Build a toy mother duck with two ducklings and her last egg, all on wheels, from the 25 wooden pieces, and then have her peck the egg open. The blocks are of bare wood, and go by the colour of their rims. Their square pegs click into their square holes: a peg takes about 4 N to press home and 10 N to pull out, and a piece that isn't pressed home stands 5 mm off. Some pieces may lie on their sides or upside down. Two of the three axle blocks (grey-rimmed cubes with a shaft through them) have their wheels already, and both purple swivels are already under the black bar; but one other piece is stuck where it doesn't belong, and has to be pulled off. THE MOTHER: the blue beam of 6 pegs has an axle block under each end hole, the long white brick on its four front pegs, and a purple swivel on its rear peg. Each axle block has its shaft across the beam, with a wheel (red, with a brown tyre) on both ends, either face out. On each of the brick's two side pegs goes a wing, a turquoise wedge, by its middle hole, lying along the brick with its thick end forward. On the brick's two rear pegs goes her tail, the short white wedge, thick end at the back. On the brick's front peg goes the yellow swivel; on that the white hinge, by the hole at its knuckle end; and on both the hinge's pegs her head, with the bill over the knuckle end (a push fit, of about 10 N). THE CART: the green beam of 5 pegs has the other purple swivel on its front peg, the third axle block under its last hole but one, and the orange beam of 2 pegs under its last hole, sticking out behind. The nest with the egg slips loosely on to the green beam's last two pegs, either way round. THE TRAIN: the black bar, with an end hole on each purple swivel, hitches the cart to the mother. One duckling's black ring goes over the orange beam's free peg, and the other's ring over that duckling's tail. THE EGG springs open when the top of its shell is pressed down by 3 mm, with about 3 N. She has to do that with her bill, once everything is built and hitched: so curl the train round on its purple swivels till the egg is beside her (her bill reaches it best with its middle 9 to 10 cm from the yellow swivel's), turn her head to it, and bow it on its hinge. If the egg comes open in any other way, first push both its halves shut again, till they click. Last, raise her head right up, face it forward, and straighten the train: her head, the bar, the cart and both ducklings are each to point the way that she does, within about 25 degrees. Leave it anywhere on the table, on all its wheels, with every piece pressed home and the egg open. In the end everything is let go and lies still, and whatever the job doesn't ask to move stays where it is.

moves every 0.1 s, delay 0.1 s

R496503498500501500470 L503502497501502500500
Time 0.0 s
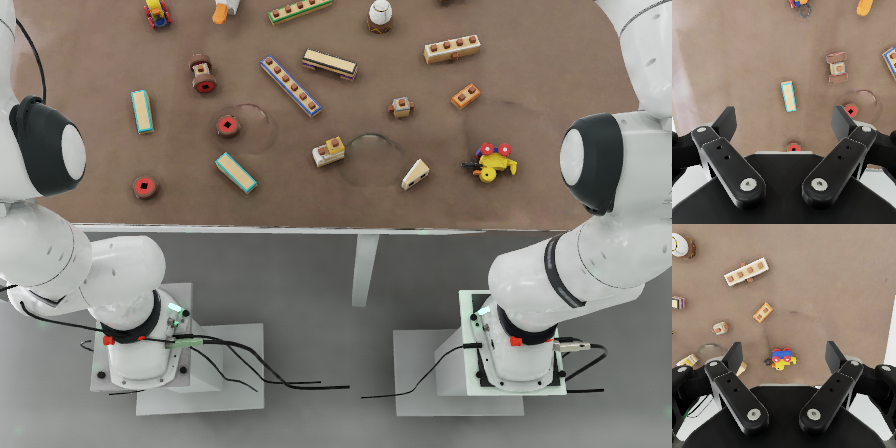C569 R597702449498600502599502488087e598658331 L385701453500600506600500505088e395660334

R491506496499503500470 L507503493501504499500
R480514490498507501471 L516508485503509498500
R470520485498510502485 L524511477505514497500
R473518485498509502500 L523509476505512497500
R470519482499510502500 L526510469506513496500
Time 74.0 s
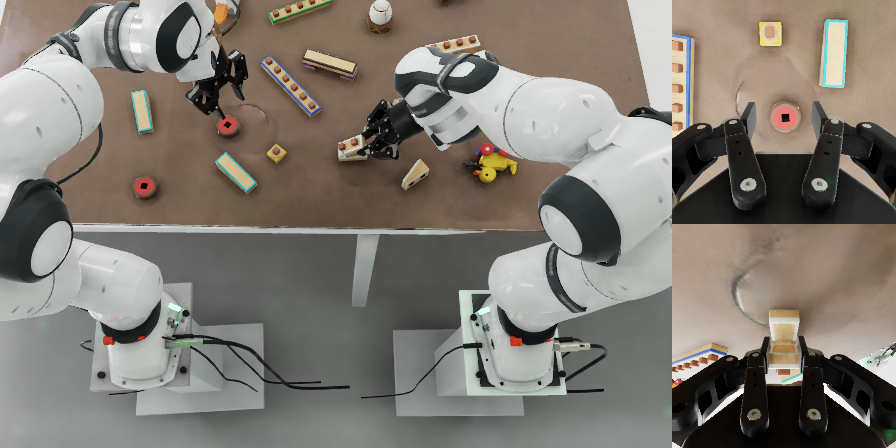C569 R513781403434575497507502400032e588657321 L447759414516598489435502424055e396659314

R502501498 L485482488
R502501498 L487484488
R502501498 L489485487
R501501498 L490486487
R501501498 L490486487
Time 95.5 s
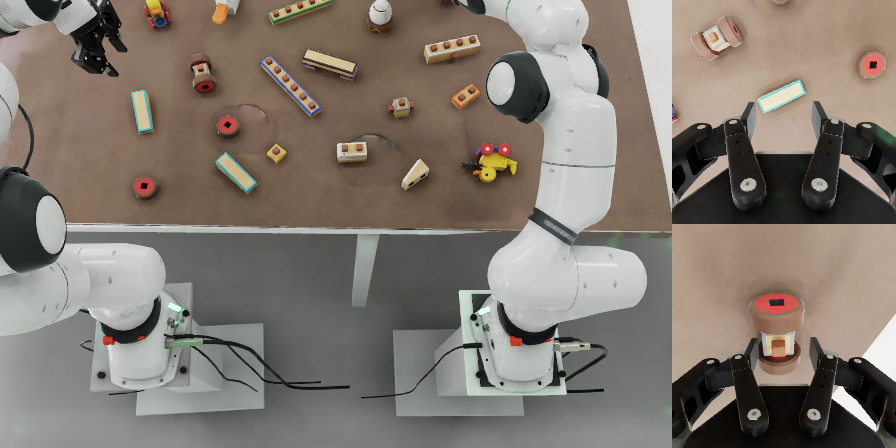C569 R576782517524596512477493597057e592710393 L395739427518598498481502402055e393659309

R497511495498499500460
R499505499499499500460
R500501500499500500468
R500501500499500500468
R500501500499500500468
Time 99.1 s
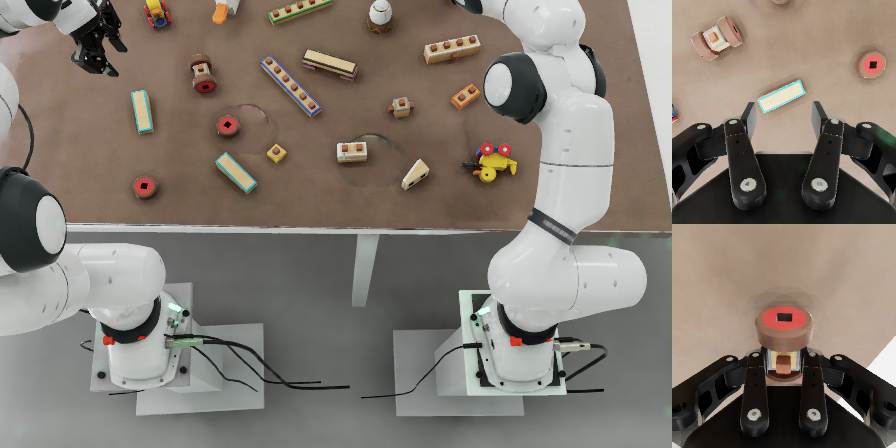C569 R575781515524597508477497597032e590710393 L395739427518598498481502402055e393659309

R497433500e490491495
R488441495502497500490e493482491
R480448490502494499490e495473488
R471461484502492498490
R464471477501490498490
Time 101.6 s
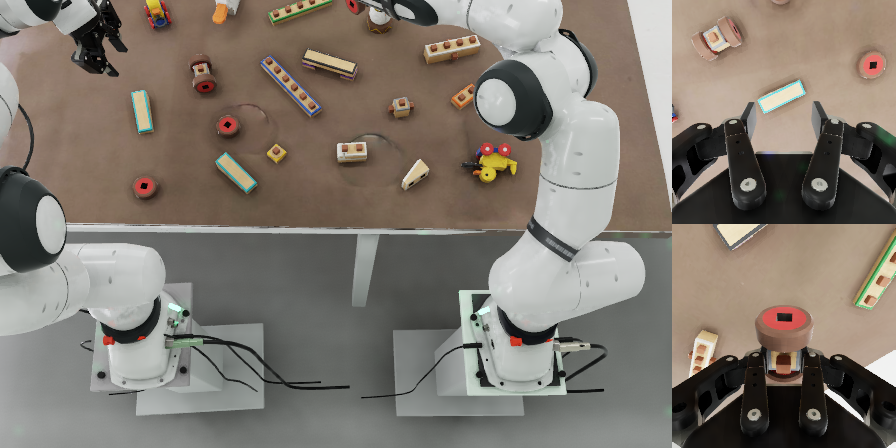C569 R517758484516598515435499576032e578688378 L395739427518598498481502402055e393659309

R477486486506491497490
R476487485506490497490
R475487486507490497490
R470488483507488497490
R478487488507491497490
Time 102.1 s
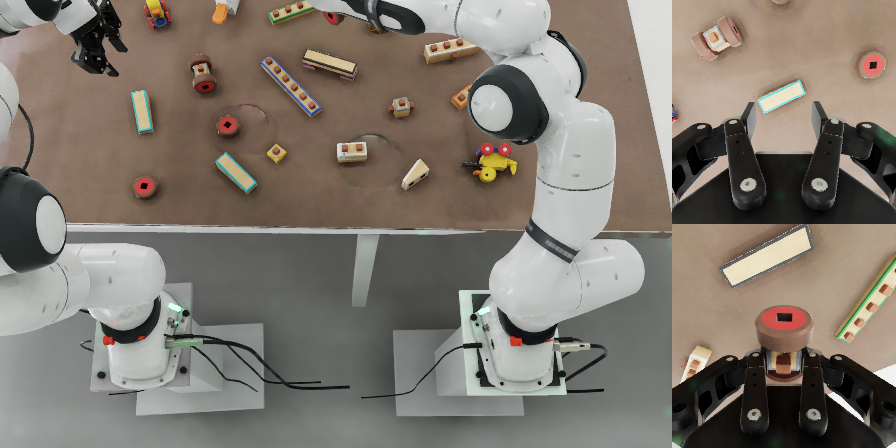C569 R504758477514598516427499568032e574688376 L395739427518598498481502402055e393659309

R476488487507490497490
R473488486507490497490
R468489484507488497490
R475490489506491497490
R473492489506491498490
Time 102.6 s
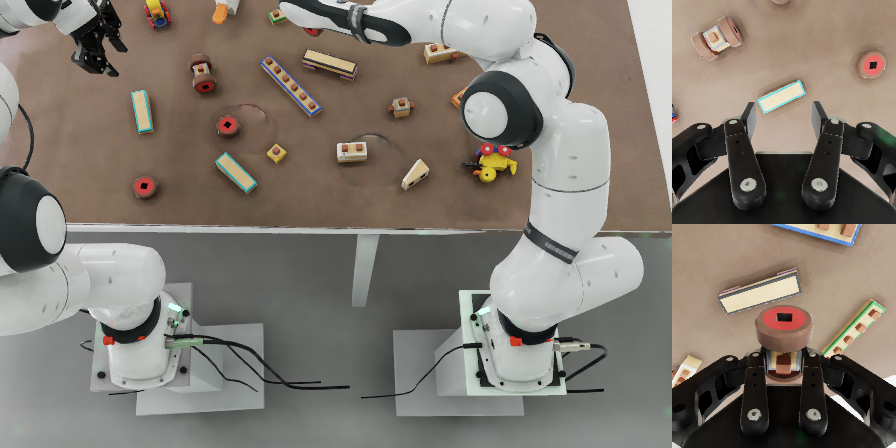C569 R492758470512598518419499559032e571688374 L395739427518598498481502402055e393659309

R471494489506490498490
R465495487506489498490
R472495492506491499490
R468497492506491499490
R466499493506490500490
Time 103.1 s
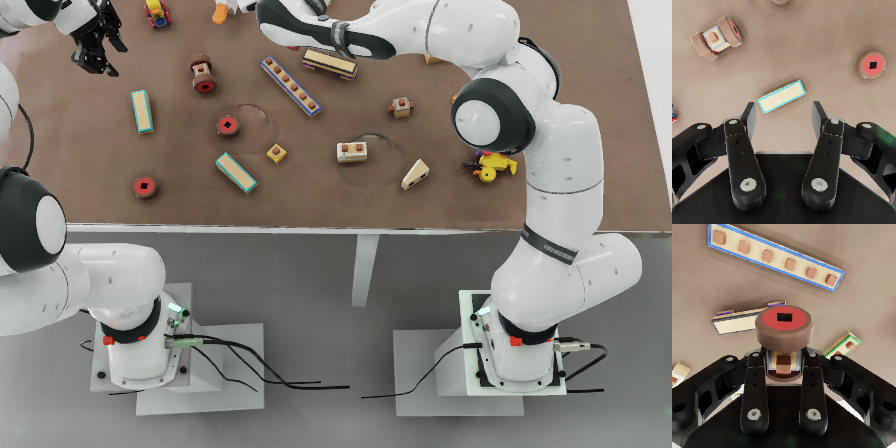C569 R481759462512597520414500550032e566688372 L395739427518598498481502402055e393659309

R461501491505489500490
R468498496505491500490
R466500496505491500490
R464502496505491500490
R460505493505490500490
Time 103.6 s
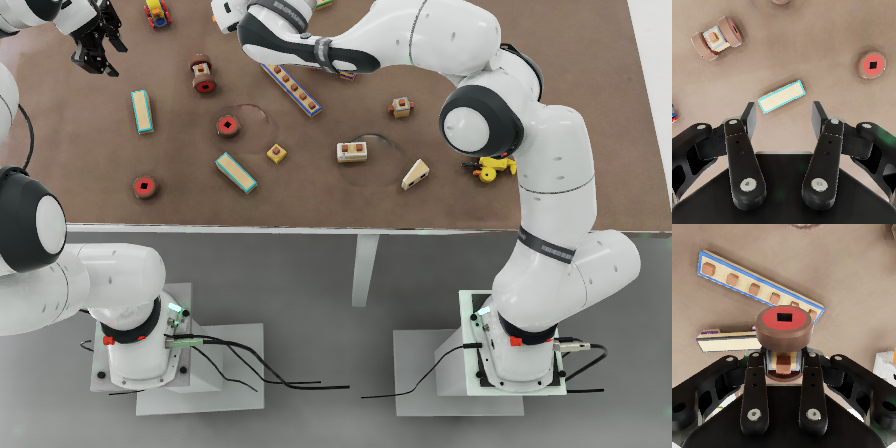C569 R469763455510597521409501541032e561691372 L395739427518598498481502402055e393659309

R467503496505492501490e482511496
R466504495505491501490
R464504496506491501490
R460505493505490501490
R467501497505492501490
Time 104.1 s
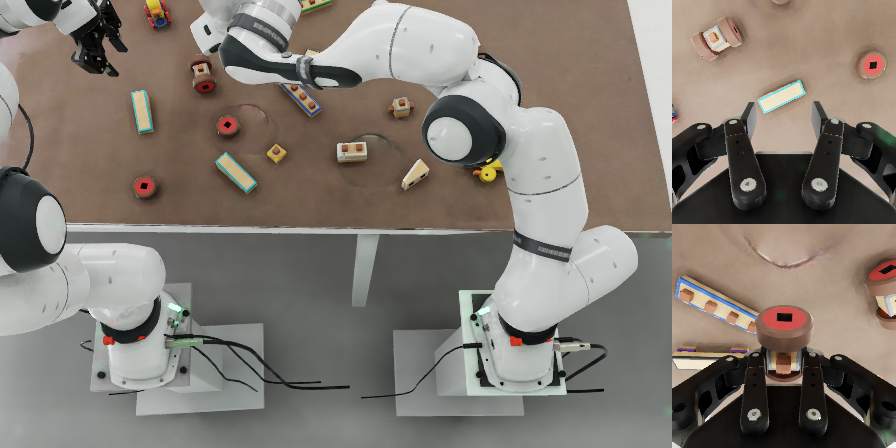C569 R458769448508597521405501531032e555696371 L395739427518598498481502402055e393659309

R466505498506492501490
R467508499506492501490
R472506502506493501490
R476509505506494501490
R481511508506496501490
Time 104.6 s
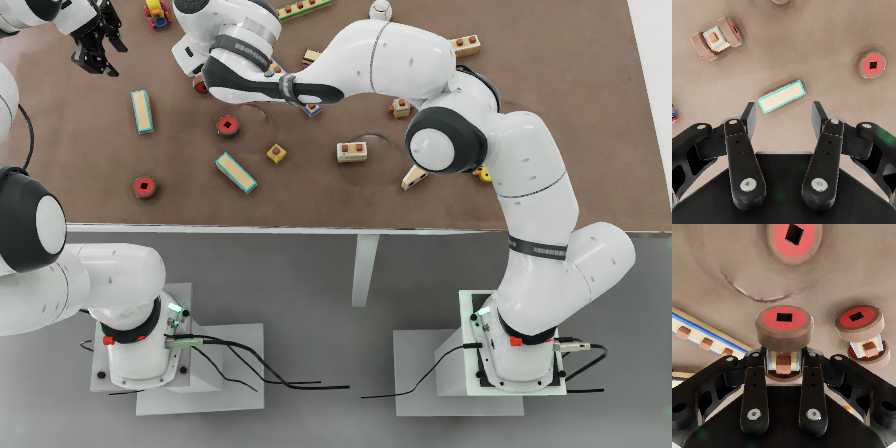C569 R447775442506597521403502522032e549702370 L395739427518598498481502402055e393659309

R487506511506497501490
R490506512506498501490
R492505513506498501490
R493504513507498502490
R494499512507498502490
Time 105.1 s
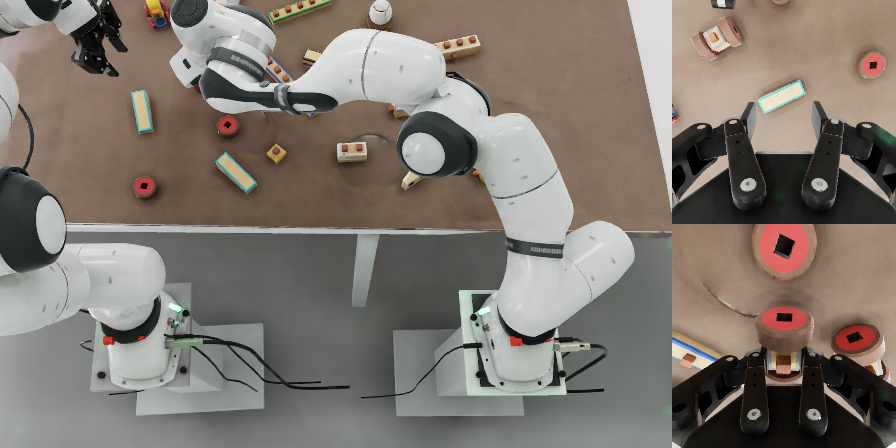C569 R445782442506598521402502520032e546706370 L395739427518598498481502402055e393659309

R494498511507498501490
R496498510506499501490
R496498509506499501490
R496500509506499501490
R497500509506499501490
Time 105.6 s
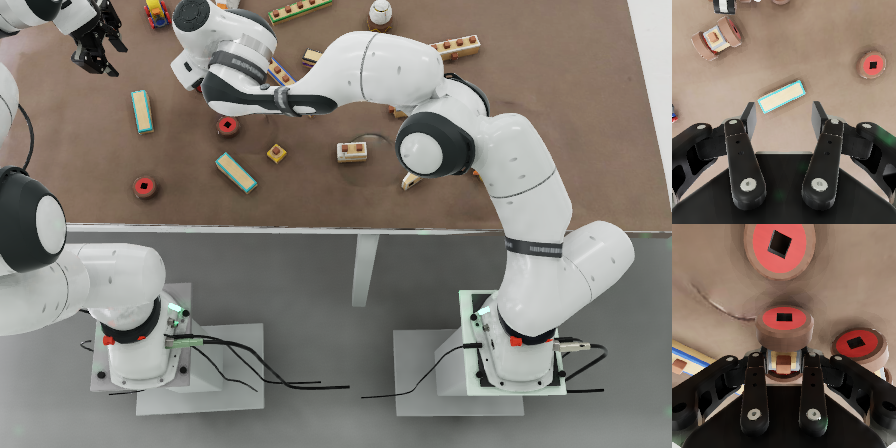C569 R444785442506598521402501520032e546707371 L395739427518598498481502402055e393659309

R497502509506499501490
R497504509506499501490
R498504509506499500490
R499504509506499500490
R499504509506499500490
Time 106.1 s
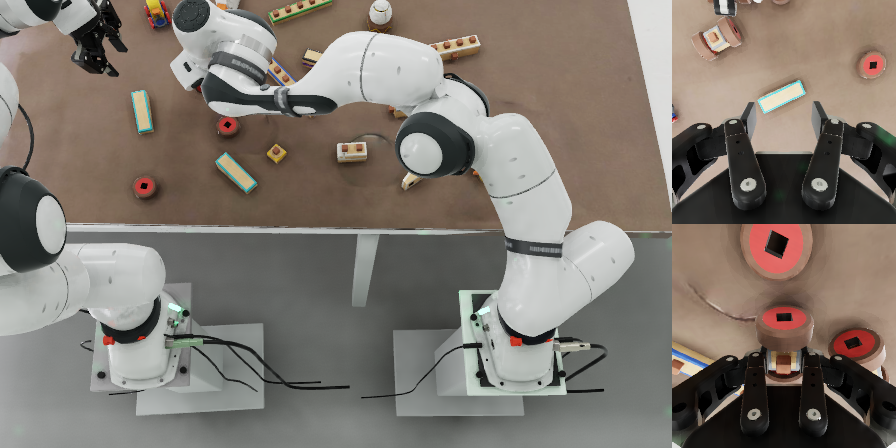C569 R443785443505597522402501519032e546707371 L395739427518598498481502402055e393659309

R499504509506500500490
R499504509506500500490
R500504509506500500490
R500504509506500500490
R500504509505500500490
R500504509505500500490
R500504509505500500490
R500502504503500500490
R501500498500500500490
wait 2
R501499498500500500524
R501499498500500500524
R501499498500500500524
R500499499500500500519
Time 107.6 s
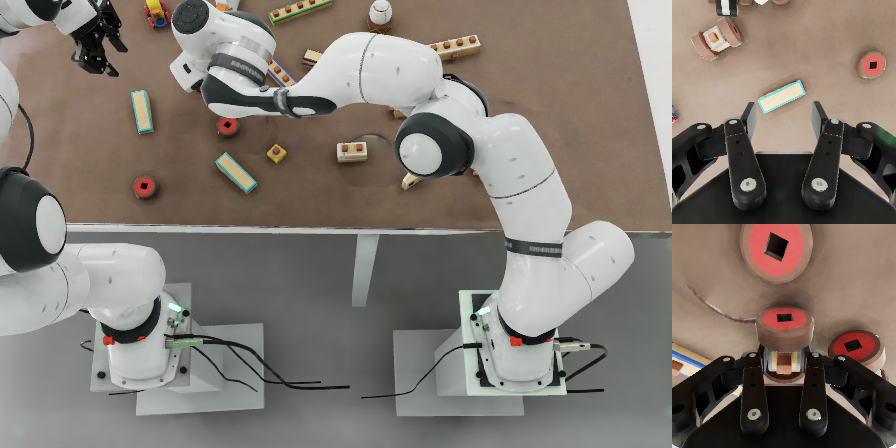C569 R443786442505597522402501519042e546707371 L395739427518598498481502402055e393659309

R500496501501500500507
R500494502
R500494503
R501495503
R501495503
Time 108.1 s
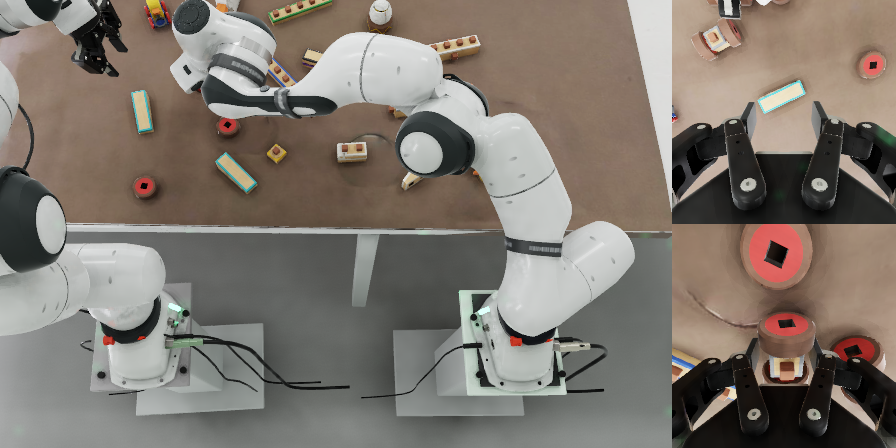C569 R443786441505598521402501519056e546708371 L395739427518598498481502402055e393659309

R501495503
R501496502
R501497501
R501495500
R500493498
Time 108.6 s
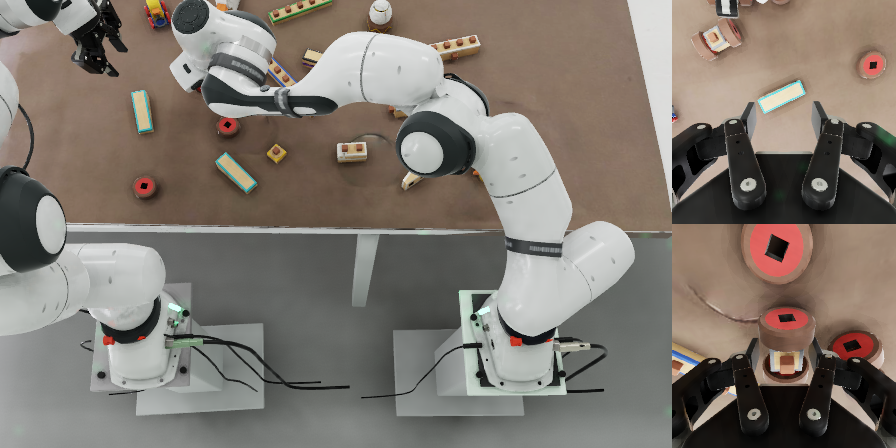C569 R443785442505597522402501519056e546707371 L395739427518598498481502402055e393659309

R499483496
R499475493
R498464491
R497457489
R504457488 L505503503500501500500
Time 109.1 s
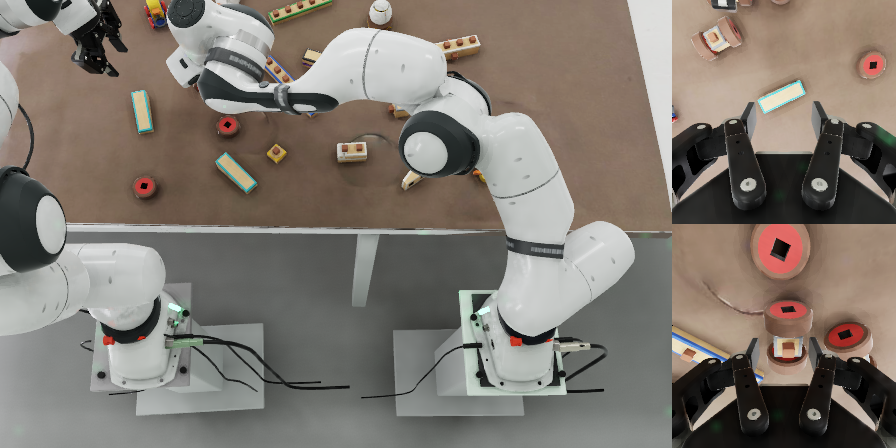C569 R443777441506597523402501519056e547704370 L395739427518598498481502402055e393659309

R510459488 L510506505500503501500
R523469489 L522512510501506502500
R536478489497500501500 L533517513501508502500
R539487489496500501500 L533517513501508502500
R544492490497500501500 L536519514500509503500
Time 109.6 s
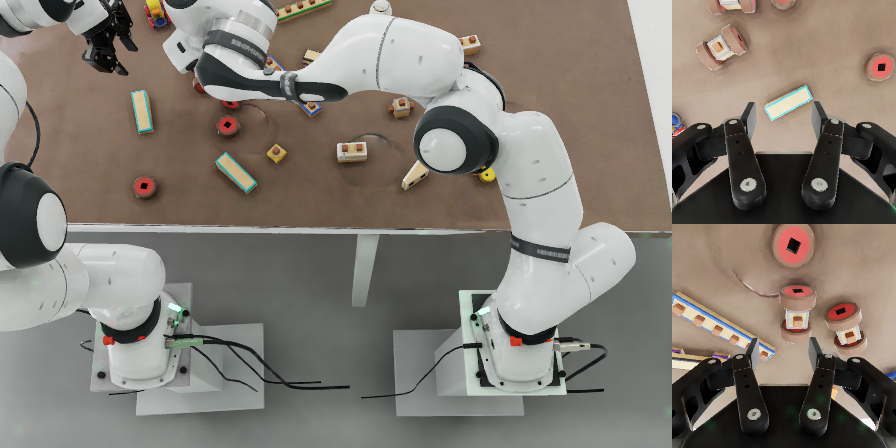C569 R448762439506597525402501519056e552695367 L400742430517598499476503403055e393659311

R546495490497499501500 L537519515501510503500
R548496489498499502500 L540520516501511503500
R537498489498499502500 L530515513501508502500
R539497489 L530515513500508503500
R540495489498499502500 L531515515501509503500
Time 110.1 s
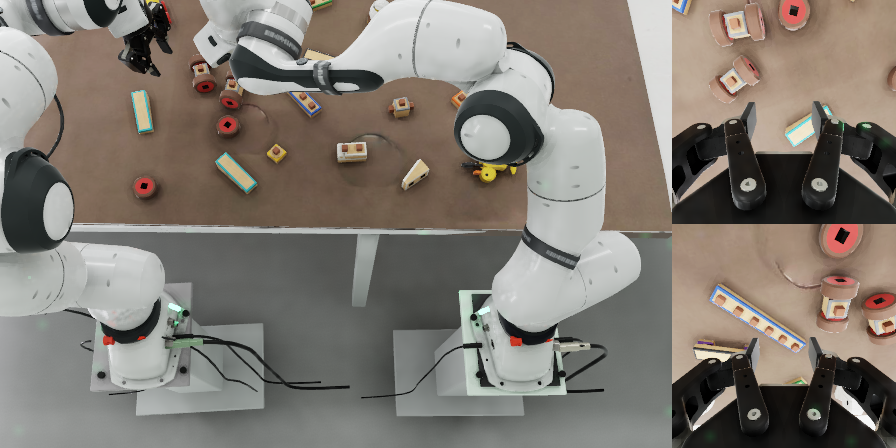C569 R463759438507597524402502520056e565682365 L413749434514599498464503407055e395659318

R544494490498498502500 L537516518501510503500
R535494492498498502500 L529512515501508503500
R537493493498498502500 L530513517501509503500
R538492492498499503500 L531514518501510504500
R542491492498499503500 L535516520501511505500
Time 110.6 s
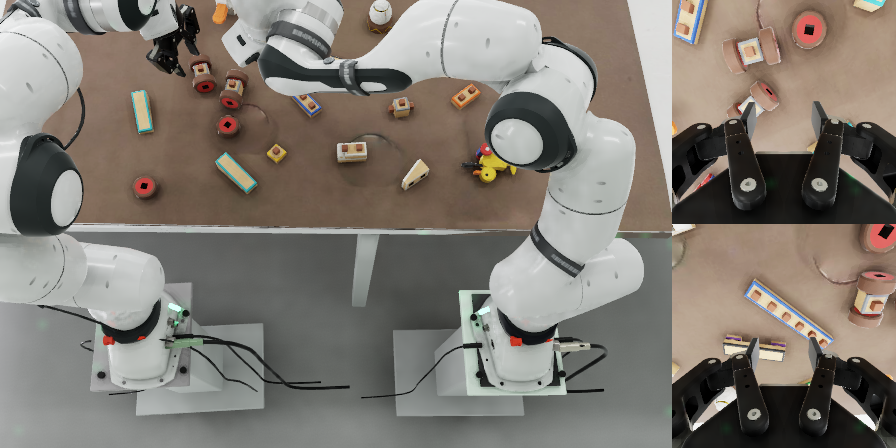C569 R477756437508597523402503520056e574673359 L425755438513599498455504411055e397659325

R534492494499499503500 L528513516501509504500
R537491494500499503500 L528514518501509505500
R538490493500499503500 L528515520502510506500
R542489493499498503500 L532517522502511507500
R533490495500499503500 L525513518502509506500
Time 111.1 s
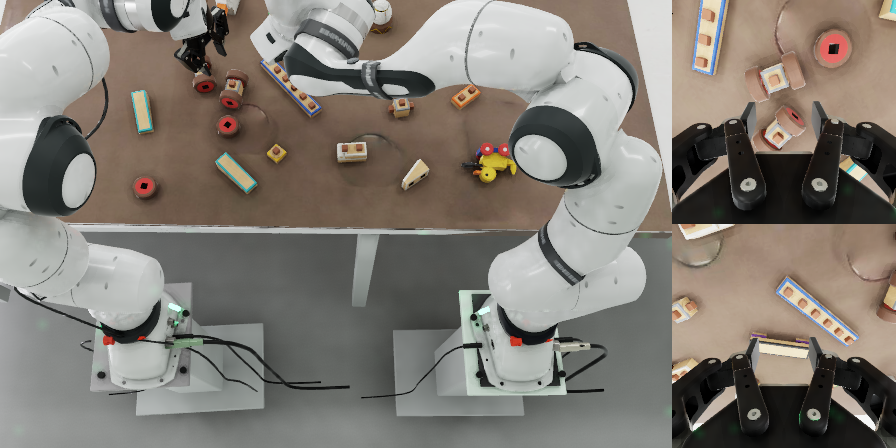C569 R491754435508597522402503520056e581666350 L438761443511599497446504416055e400660333

R535488496501499503500 L527514519502510506500
R536487496501499504500 L528515520502510506500
R541486496501499504500 L533516522503511507500
R533487498501499503500 L526512518502509506500
R536485499502499503500 L528514520502509506500
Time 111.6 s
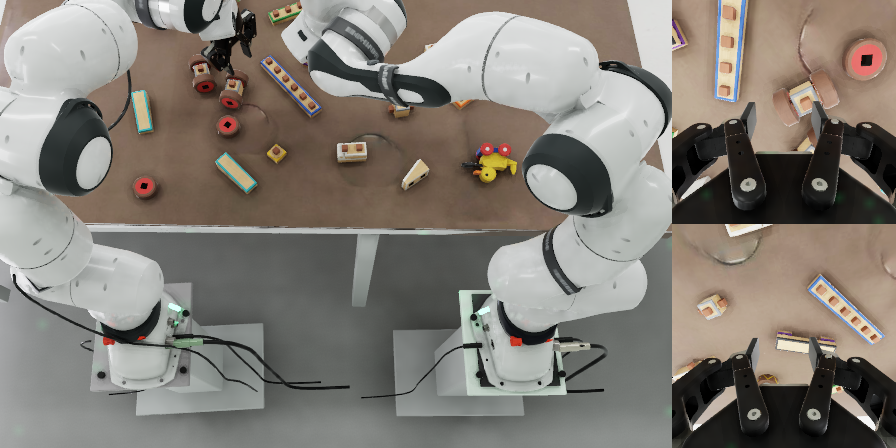C569 R504752433508598520402504519056e584661338 L450768447508600498436503423055e403663343

R537485498502499504500 L529515521502509506500
R539484499502499504500 L531516522503510506500
R533485501503500504500 L526513519503508505500
R528485501503500504500 L522512518503507505500
R522486500503499504500 L517510516503505504500
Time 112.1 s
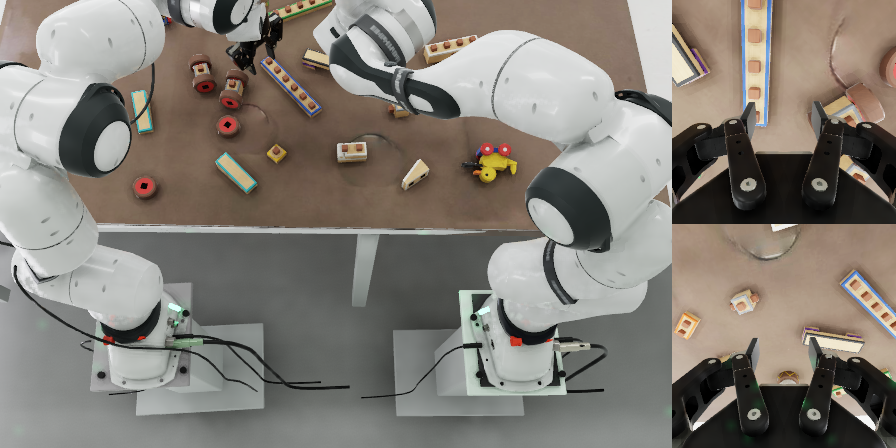C569 R518749432508598519402505519056e584658326 L461774452505600498428502431055e407666352

R519487501503499504500 L514508515503504504500
R516487502503499505500 L512507513502504504500
R513488502503499505500 L510506511502504504500
R510488502502499505500 L509504511502503504500
R508488502502499505500 L507504509503503504500
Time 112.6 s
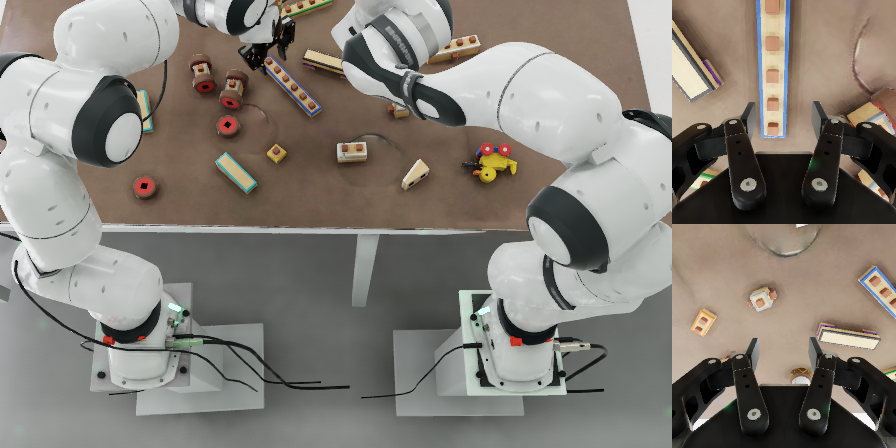C569 R526748432509598520402505520056e584658319 L466778455504600498425502434055e410669357

R506489502502499505500 L505503509503502504500
R506489502502498505500 L504503508503502504500
R505489502502498505500 L503503508502501503500
R503489502502498505500 L502501507502501503500
R500489502503499505500 L502500507502501503500
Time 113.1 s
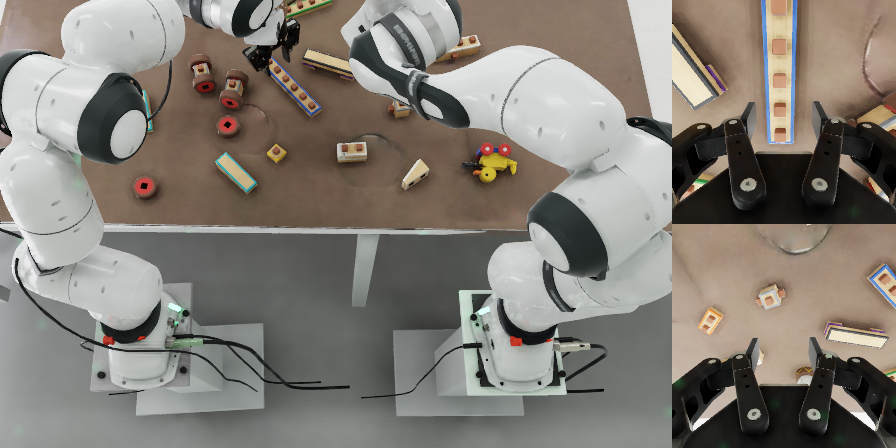C569 R530747432509598520402505520056e584658317 L467781455503600498424501436055e411670359

R497490501503499505500 L501498506503501503500
R496491501502499505500 L501497506503501503500
R495491502502499505500 L500497506503501503500
R494491502502499505500 L500497505502501503500
R496492502502499504500 L501497504502500503500
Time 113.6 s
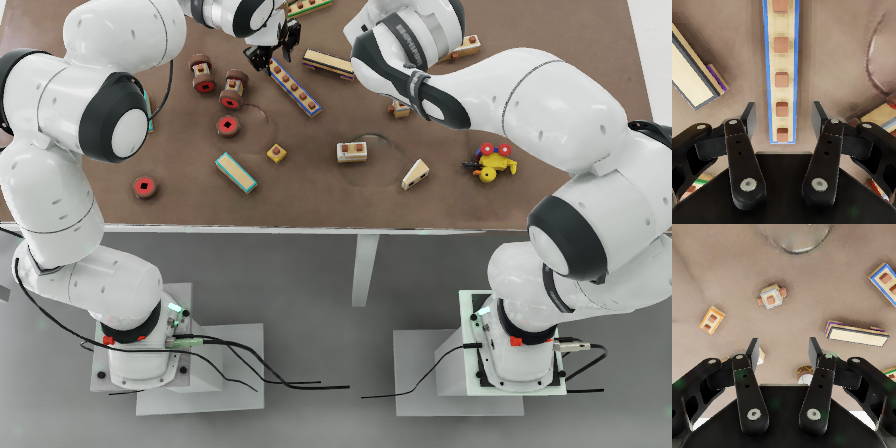C569 R530746432508598520402504520056e584658315 L468781456502600499423501436055e411671359

R498494501502499503500 L501498503
R499497500
hold
R499501499
R499502500 L498500499
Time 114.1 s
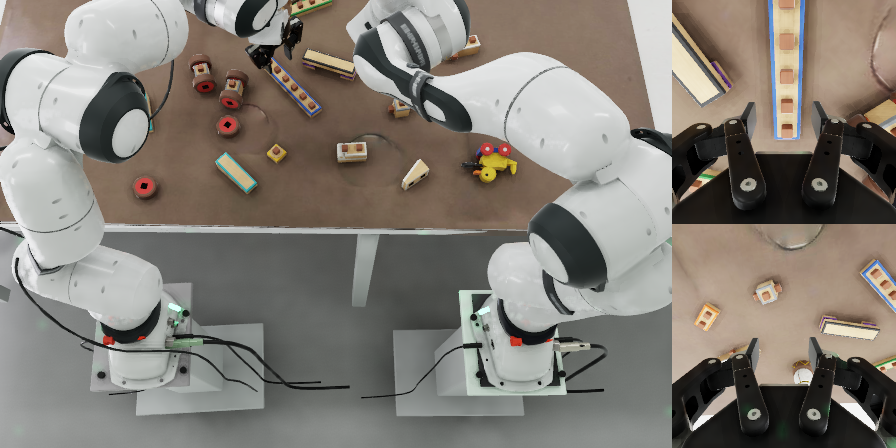C569 R530744432505597523402500519056e584658313 L468781457500600501423501436055e411671360

L498500499
L498499499
L498499499
L498499499
L498499499
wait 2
